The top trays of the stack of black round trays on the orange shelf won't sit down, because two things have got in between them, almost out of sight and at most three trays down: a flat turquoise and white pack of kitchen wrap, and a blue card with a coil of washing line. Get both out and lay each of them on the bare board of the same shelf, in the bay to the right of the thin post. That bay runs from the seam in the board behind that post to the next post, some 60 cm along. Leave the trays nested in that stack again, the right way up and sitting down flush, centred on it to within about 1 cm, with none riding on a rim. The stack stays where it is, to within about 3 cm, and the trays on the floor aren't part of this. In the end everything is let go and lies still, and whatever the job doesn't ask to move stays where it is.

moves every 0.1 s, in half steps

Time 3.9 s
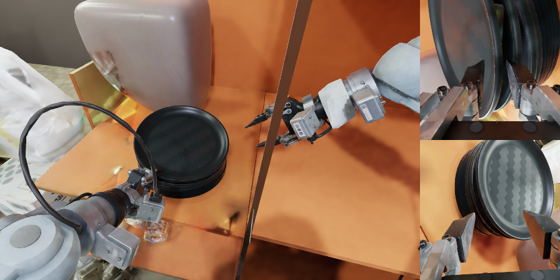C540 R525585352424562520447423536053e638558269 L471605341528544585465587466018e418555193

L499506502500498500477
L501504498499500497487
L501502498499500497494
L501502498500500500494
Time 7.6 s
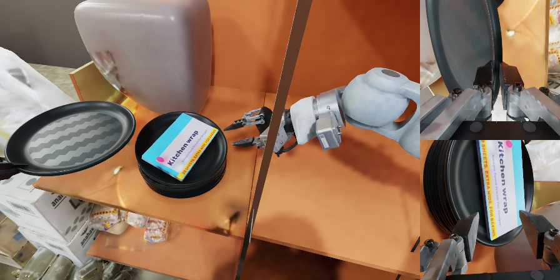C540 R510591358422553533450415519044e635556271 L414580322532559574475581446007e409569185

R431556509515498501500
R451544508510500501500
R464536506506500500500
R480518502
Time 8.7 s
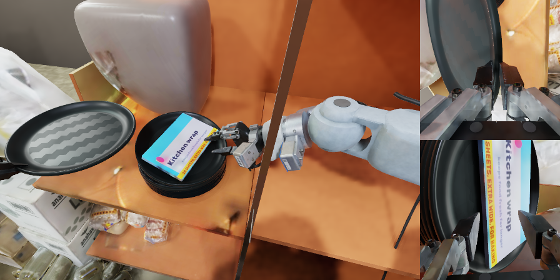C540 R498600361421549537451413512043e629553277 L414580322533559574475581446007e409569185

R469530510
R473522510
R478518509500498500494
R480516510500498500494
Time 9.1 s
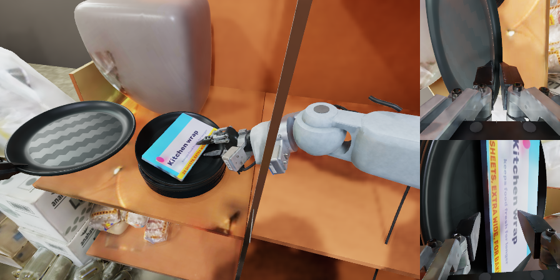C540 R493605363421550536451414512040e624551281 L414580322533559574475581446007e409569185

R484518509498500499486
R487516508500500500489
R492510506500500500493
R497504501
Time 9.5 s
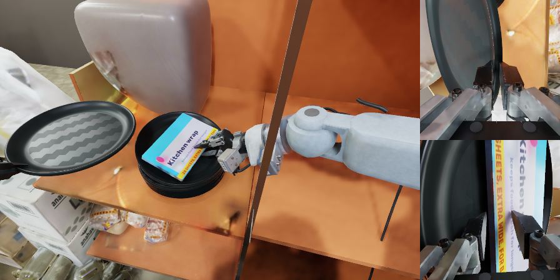C540 R491607364421550536451414512028e622551283 L414580322533559574475581446007e409569185

hold
hold
R503488499507496515472
R504476495517492531472
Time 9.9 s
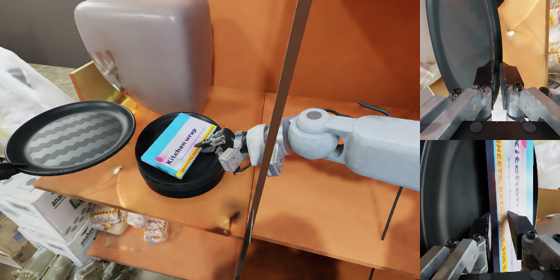C540 R491604364417541536458410506016e625554284 L414580322533559574475581446007e409569185

R507480492515492535482
R505484491513492534487
R502482494515492535489
R501484496515490537491
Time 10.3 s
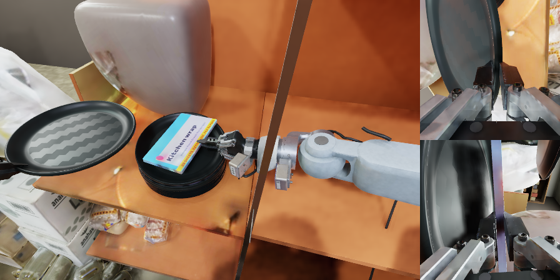C540 R491598363407513534483402491009e635565287 L414580322533559574475581446007e409569185

R501474498507494522492
R499462502498500506492
R498460499502500501492
R500478500
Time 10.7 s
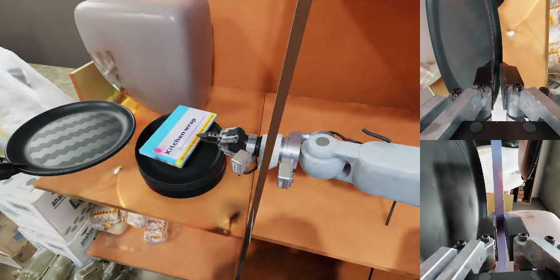C540 R491593363406507533489401490009e636567288 L414580322533559574475581446007e409569185

hold
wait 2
Re487476489
Re471452479
Re471454481
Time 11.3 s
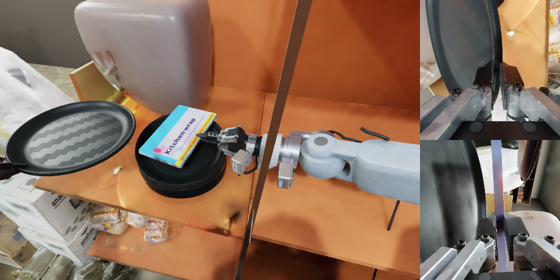C540 R491592362406507533489401490009e633562286 L414580322533559574475581446007e409569185

hold
hold
hold
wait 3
R524500517497512501492
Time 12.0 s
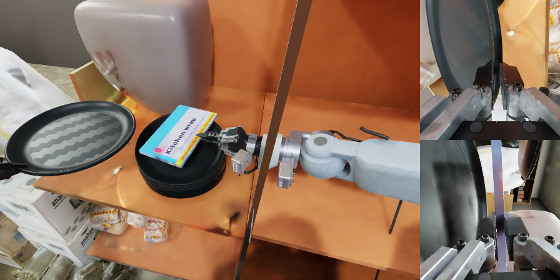C540 R492592364406507535489401490009e632560284 L414580322533559574475581446007e409569185

R547500536494524500492
R569502550492534499492
R583500559492540499492 Le488516504
R589502561492544499492 L528508512502506501494e484520509
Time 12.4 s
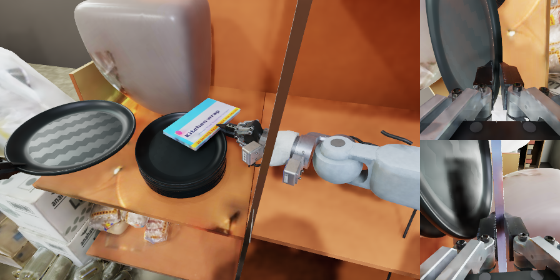C540 R507592376419510558487401499009e637560277 L415580322533559574475581447007e408570186

R587502560492544499492 L556520528506510502494
R586502558492542499492 L588534540508516503494
R585502560492542499492 L603540545508520503494
R584502562492542499492 L608544549507522505494
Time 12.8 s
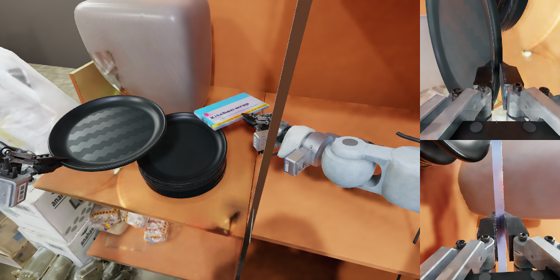C540 R526592389441514580489401509009e637558272 L431584331540553574469584456007e406571190

R584504562492542499492 L610546549509522505494
R586502562492544499492 L610546548509522505494e493496544
R585500564490544499492 L609546545507522505494e494494553
R584508564490538499492 L594550540507518505494
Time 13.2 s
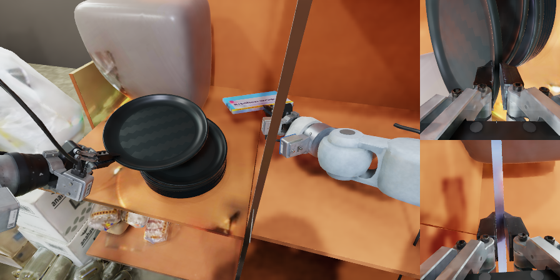C540 R544593403469520593494402519009e632554272 L452591341550549572460586469007e405570198

R587512567494536500492e450462510 L575556533505514504494
R590526568494530500492e449464514 L551554522502508501494
R594532569495526496492 L535544515499506502494
R599546573494522498492 L517526506
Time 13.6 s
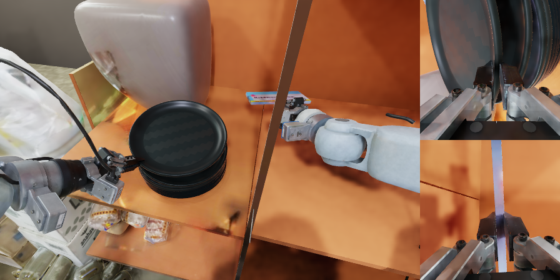C540 R563597416489524597498403523009e625549275 L461600345553548570458586473007e405569204

R597552573496516499492e481502536 L508512501e492512506
R601560574496512499492e485508537 L503504499e490514503
R604562573496510499492
R603564575498510499492 L500504500
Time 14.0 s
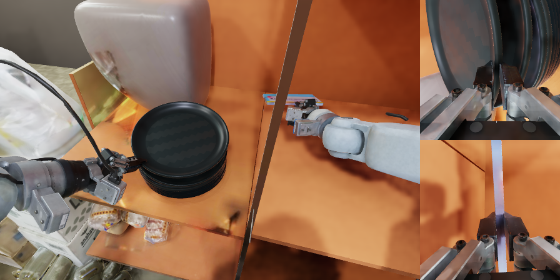C540 R582607431496525597500403525009e624552283 L462600345554548569457586473007e404570204

R604564573498510499492 L500504500
R585558560496508499492 L500504500
R570550548498508499492 L500504500
R536540525 L500506500e490514503
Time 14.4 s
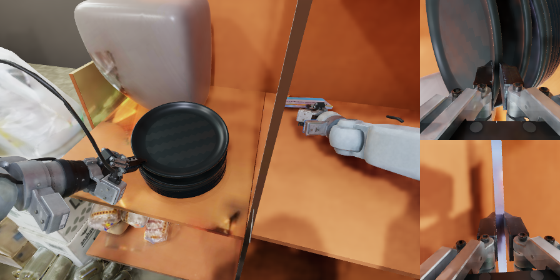C540 R597617442501526597501403526009e625558291 L462600345553548569457586473007e404571204

R514536509 L500504500e490516503
R500520500
R498512499
R498506499
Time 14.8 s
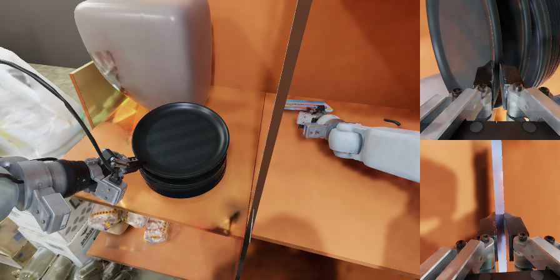C540 R598620443502526597501403526009e625559293 L462600345553549569457586473007e403572205

R498506499
R498506499
R498506499
R498504499
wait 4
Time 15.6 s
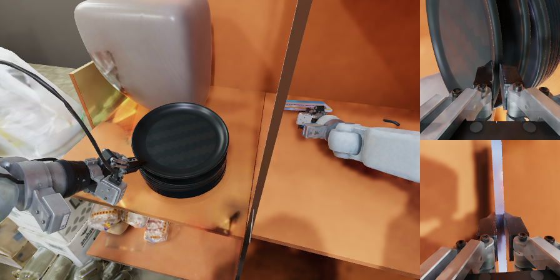C540 R598621443501526597501403526009e625559293 L462600345553549569457586473007e403572205

R501508503485500499514 L500518506499498504494
R500514506470500500508 L498536512497498509494
R500508511468500499511 L504538508495500507494
R504504514470500500505 L505526504
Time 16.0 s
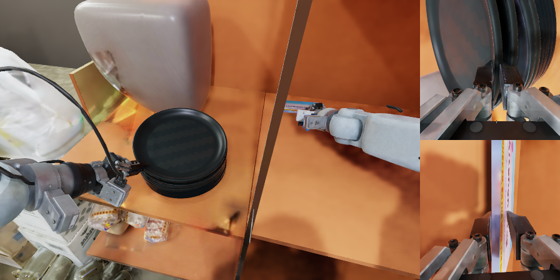C540 R598625443501545589501411545019e620556294 L462606347550552569454584471007e403572207

R504508512470500500514 L505508504500500500514
R504506512470500500512 L508496503500500500512
R505498493483500500508 L502494494500502500509
R504492476 L492496487
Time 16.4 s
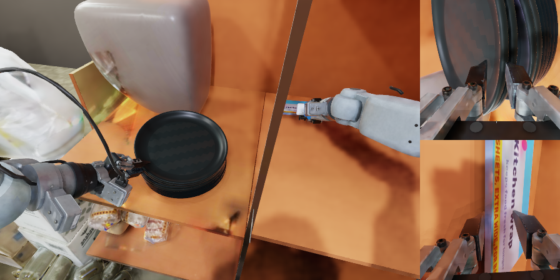C540 R598626443500559581501419559031e615555296 L462605347551551569454584471018e403572206

R501494460 L480500478
R500490458 L474504472
R501460462 L479514469504500499512e480544467
R500434464 L485518469507500498512e477554464
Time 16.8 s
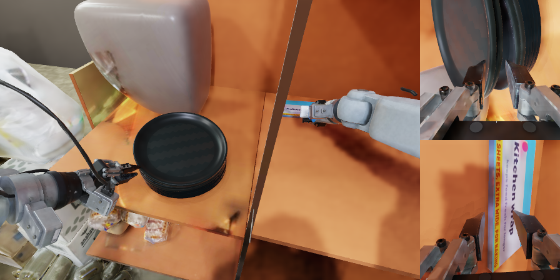C540 R598622435500560580501420560031e618551289 L457606342550549571455585473024e400578201

R500424470 L499516478503502499508
R500432475 L507508492
R503454480 L505504498
R501464485 L503506497
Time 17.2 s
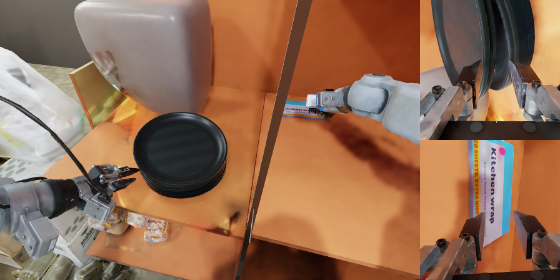C540 R598610431500559581501419559031e618548283 L456606340551548571455586474029e399581199

R501482492 L503506497
R501494496 L503504497
L503504497
L503506499
L504504499
L503504497
L503504497
L503504499
L503504499
L503504497
L503504497
L503504499
L503504499
L519502507497500503500
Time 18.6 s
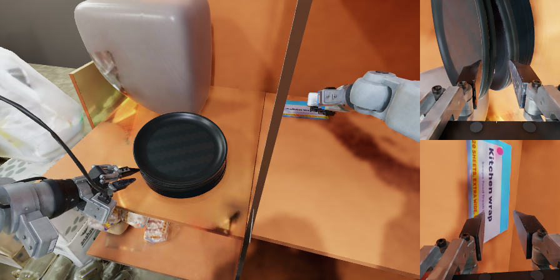C540 R598609430500559581501419559031e618547281 L457606340551549571455585474029e399580199

L534500516495500507500
L534506516495500507500
L520514516
L514520515
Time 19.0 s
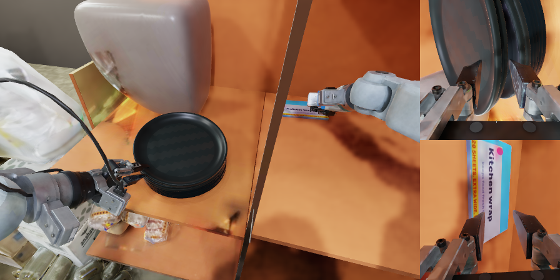C540 R598609430500559581501419559031e618547281 L462607344549551571452583472029e401575204

L514520515
L508514507498502499471
L502510501500502500471
L499506497500500500482
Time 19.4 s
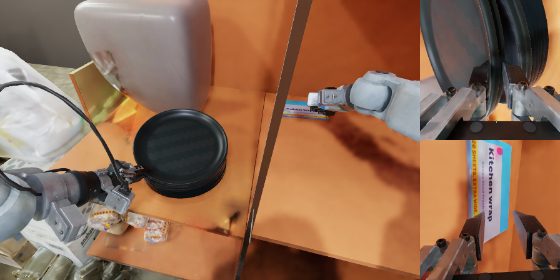C540 R598609430500559581501419559031e618547281 L463609345549551570452584473013e402575205

L501504498498500499488
L501504498497500501488
L501504498499500502488
hold
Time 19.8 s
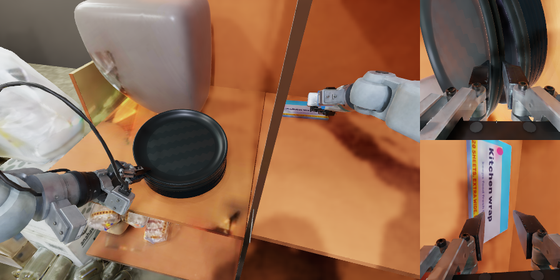C540 R598609430500559581501419559031e618547281 L463609345549552570452583472013e402575205

hold
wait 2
R477490475498490499500 L501484498496500499490
R454482450497478501500 L501466498494500498490
R431468427499468504509 L496442499482500490490
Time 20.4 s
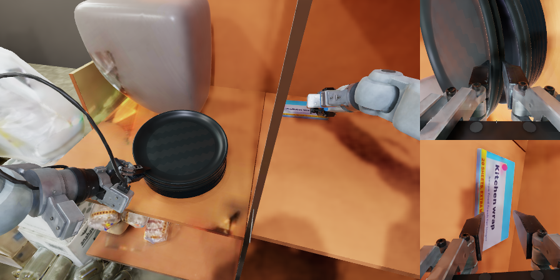C540 R591606423491560579495420560033e620546276 L463607344550555566454582467013e403573206

R419466412496462505509 L492426497471498481490
R415464404496460505510 L445430489483490488490
R416462407496460505506 L402446472498486495490
R414466406496458505507 L380462455501484496490
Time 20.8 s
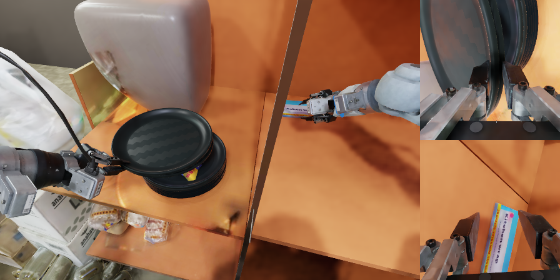C540 R573600403467563570479422559044e627547264 L450597338550560563462580454013e404571204

R412468407496458505505 L379466453501484496490
R413474405496458505505 L379464451503484497490
R411476405498458506500 L378466450505484498490
R411482405496458505500 L391468455504486499490
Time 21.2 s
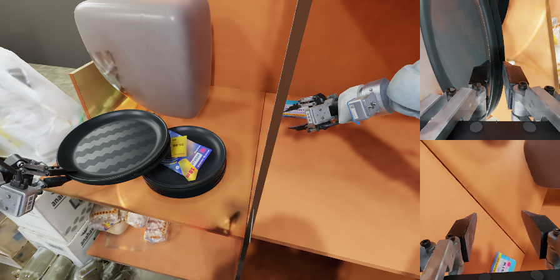C540 R555595383445563555464423553049e632550259 L426593328543559568468580450013e401579194

R409486402496458505500 L403470462503488499490
R411490405496458505500 L429474473503490499490e492526487
R409492402496458505500 L447478481503492497490e493524491
R420494414496462505500 L477484492
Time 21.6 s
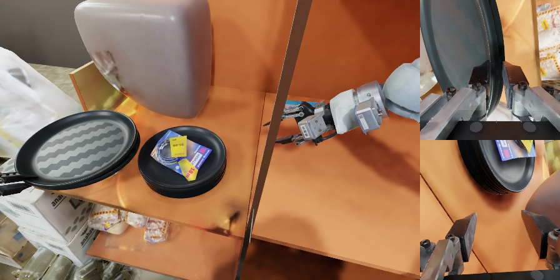C540 R537593363430562534452423542049e636553260 L412591322539559570471580448013e399584190

R427500423495466502500e517522531 L496488499
R447502445497476503500e518524534 L504490499
R460498458499482504500 L504490499
R480500478497490501500 L502492501
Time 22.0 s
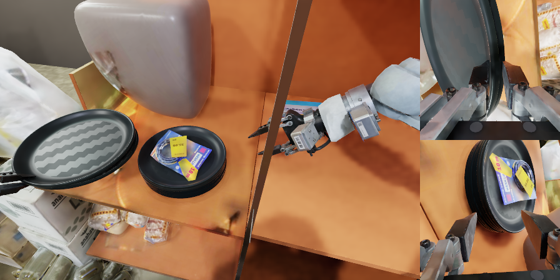C540 R527592352424562521447423536049e638556264 L412590322539559571471581448013e399584190

R491502495 L502494501
Re506508508 L502494501
Re506508506 L502494501
L502494501
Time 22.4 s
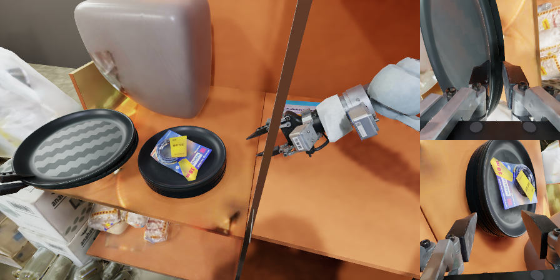C540 R526593351424562519447423536049e638557265 L412590322539559571471581448013e399584190

L502494501
L502494501
L502496501
hold
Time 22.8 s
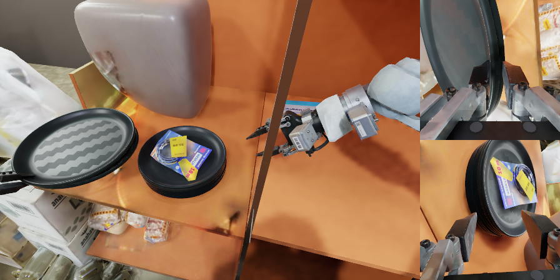C540 R526593352424562519447423536049e637556266 L412590322539559571472581449013e399584190

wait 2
R473508512507496492510
R445518523514492484510
R415528529518490479519
R402534537521488476514e415458559
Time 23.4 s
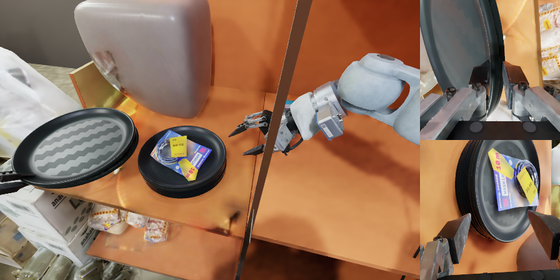C540 R515597357431569523436427525065e626549271 L412590322539558571472581449013e399584190

R408540533517488481510e425472563
R416540528511490487500
R441534522508494490500
R457524514506496494500
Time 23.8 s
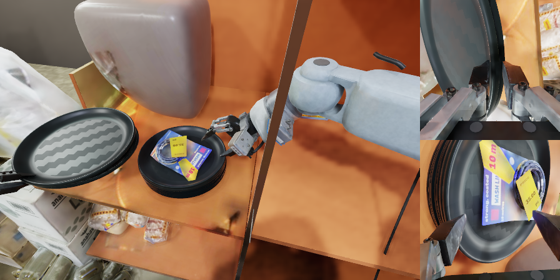C540 R500604363436573525428432514071e614544280 L412589322539558571472581449013e399584190

R478510507
R491504501e498504512
Re506506508
hold
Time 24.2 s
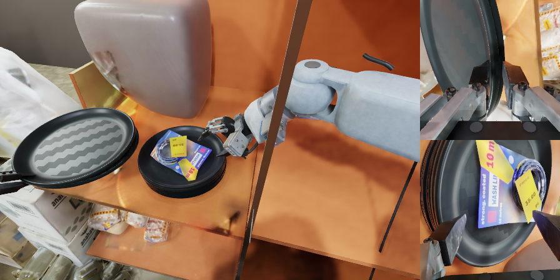C540 R498605363437573526428432513071e612544282 L412589322539558571472581449013e399584190

hold
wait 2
R485518507498502499500
R468536512
R467538510
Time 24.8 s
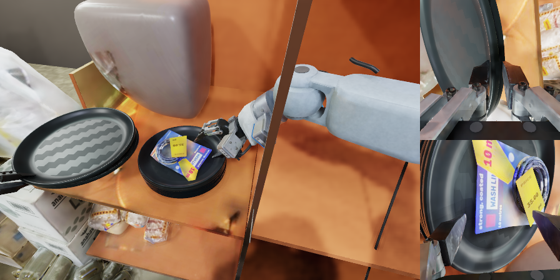C540 R495609365437573526428432515071e609544285 L412589322539558571472581449013e399584190

R474528508
R475514506
R474508508
R474500508502500507500
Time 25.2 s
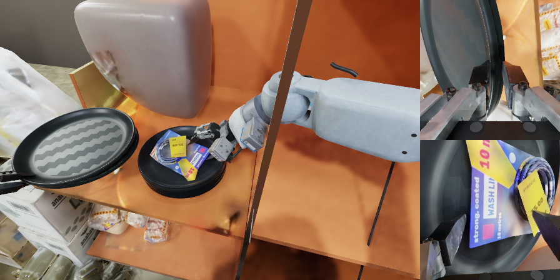C540 R490612367437573526428432514071e605544288 L412589322539558571472581449013e399584190

R476496507504500512500
R489500502502500507500e514510509
R497504497e508508507
R497502497
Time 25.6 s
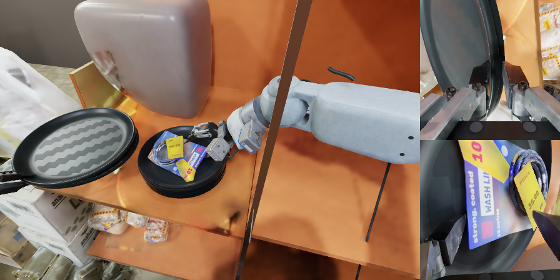C540 R488612368434570527431429514072e606546289 L412589322539558571472581449013e399584190

hold
hold
hold
R501490496508496513490
R506480496514494526490
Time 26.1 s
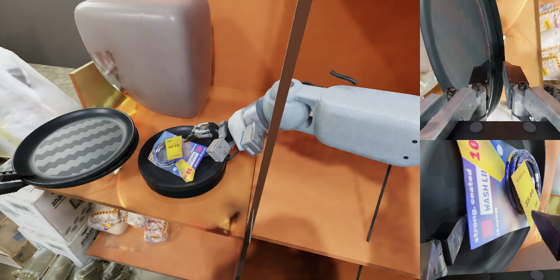C540 R487610368429564529435424509067e610548289 L412589322539558571472581449013e399584190

R511482493515494531477
R510484491517494531482
R508488490516494533470
R505492491516494533479
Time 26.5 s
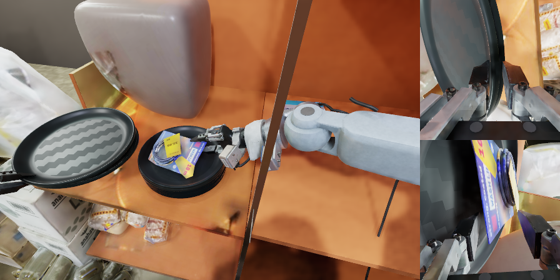C540 R489605368415541533455411496037e624556289 L412589322539558571472581449013e399584190

R502496494514496533460
R502500494511498529468
R500496494505498517481
R499490496501498504481
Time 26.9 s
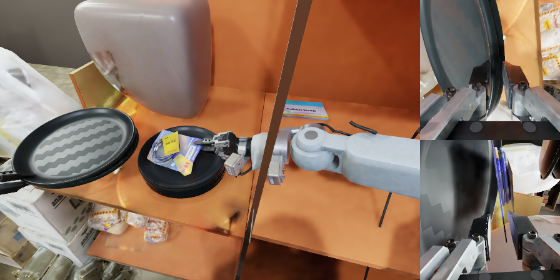C540 R489605367409525534470405489020e631564291 L412589322539558571472581449013e399584190

R498468499501500503481
R499450502
R498444499
R500444500
